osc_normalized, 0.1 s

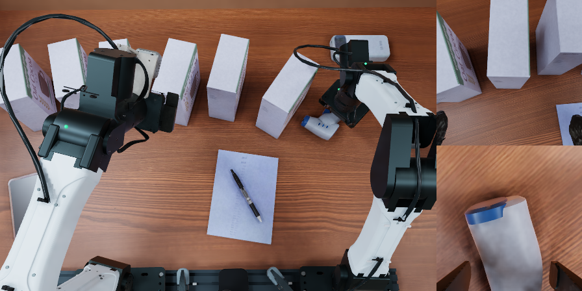R 415 -286 20, 13 -12 -98, -70 -71 0, 60. L 338 157 276, 59 -17 -79, -27 -96 1, 94. Camera 33 26 911, 31 0 -95, -1 -100 -1

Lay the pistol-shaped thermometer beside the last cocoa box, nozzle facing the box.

[0.008, 0.000, 0.080, 0.000, -0.012, 0.000, -0.28, 0.000, 0.000, 0.000, 0.000, 0.000, 0.000, -1.00]
